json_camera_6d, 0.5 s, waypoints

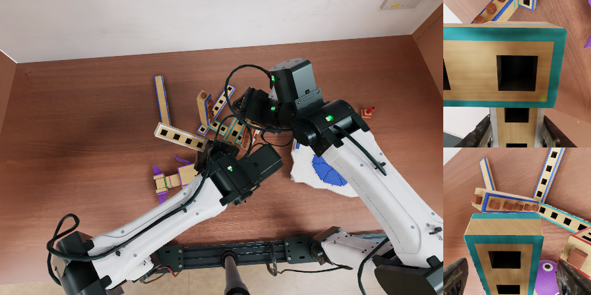R 62 -93 588, -49 -20 85, 79 30 53, 64. L -40 0 598, -37 -43 82, -47 85 24, 31. Camera 786, 0 -32 -95
{"right": {"position": [0.062, -0.093, 0.588], "rotation": [0.361, -0.932, -0.009, 0.794, 0.302, 0.528], "gripper": 0.064}, "left": {"position": [-0.040, 0.000, 0.598], "rotation": [0.802, 0.295, 0.519, -0.466, 0.853, 0.236], "gripper": 0.031}}

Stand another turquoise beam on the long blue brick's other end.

{"right": {"position": [0.061, -0.092, 0.589], "rotation": [0.361, -0.933, -0.008, 0.794, 0.303, 0.527], "gripper": 0.022}, "left": {"position": [-0.041, 0.000, 0.599], "rotation": [0.800, 0.298, 0.521, -0.469, 0.852, 0.232], "gripper": 0.000}}
